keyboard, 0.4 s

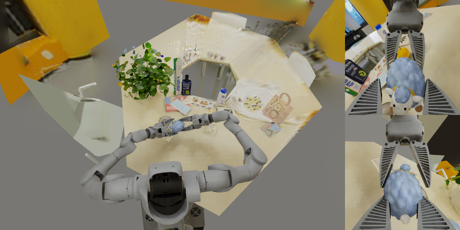R 31 1186 616, -84 54 7, -23 -47 85, 60. L -9 1177 605, 71 51 48, 23 47 -85, 95. Camera 1325, -2 86 51, 100 2 0

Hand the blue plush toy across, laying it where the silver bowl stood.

R> w1 x41 L> a6 r3 s3 z6
